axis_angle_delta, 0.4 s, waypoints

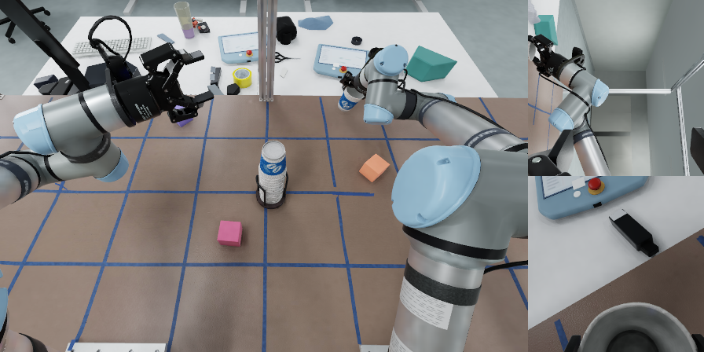R 933 -345 114, 57 -8 -82, -44 -87 -23, 80. L 606 116 428, 51 -86 0, 0 0 100, 88. Camera 201 0 734, 49 0 -87, 1 -100 0

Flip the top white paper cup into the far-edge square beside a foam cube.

right position: -0.7 -3.2 -3.6; rotation: -0.77 0.61 0.19 14.4; gripper: 8.0
left position: 0.0 0.0 0.0; rotation: 0.67 -0.06 0.74 0.7
